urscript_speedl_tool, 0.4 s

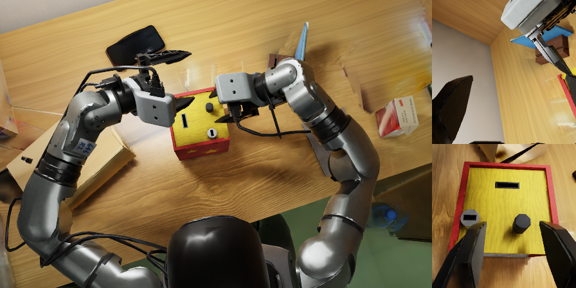R 2 780 222, -76 63 -15, -21 -2 98, 43. L -51 685 249, 83 36 43, 2 75 -66, 81. Camera 942, 0 98 19, 100 0 0

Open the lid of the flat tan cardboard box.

speedl(in_tool([-0.006, -0.007, -0.047, -0.09, 0.00, 0.08]), a=5) # right
rq_move(118) # right
speedl(in_tool([0.000, 0.000, 0.000, 0.00, 0.00, 0.00]), a=5) # left
rq_move(0) # left
